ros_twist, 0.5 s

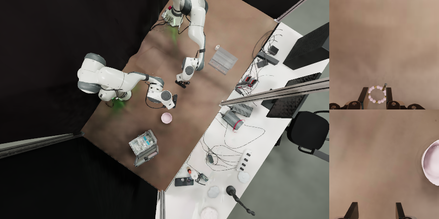R 440 -352 194, 0 -1 -100, 39 -92 1, 51. L 471 -54 59, 0 0 -100, -100 1 0, 26. Camera 500 -452 1294, -2 3 -100, 82 57 0

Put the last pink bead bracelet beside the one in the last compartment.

right_twist: {linear: {x: 0.000, y: 0.000, z: 0.000}, angular: {x: 0.00, y: 0.00, z: 0.00}}
right_gripper: {position: 0.050}
left_twist: {linear: {x: 0.063, y: 0.078, z: 0.019}, angular: {x: 0.00, y: 0.00, z: 0.00}}
left_gripper: {position: 0.000}
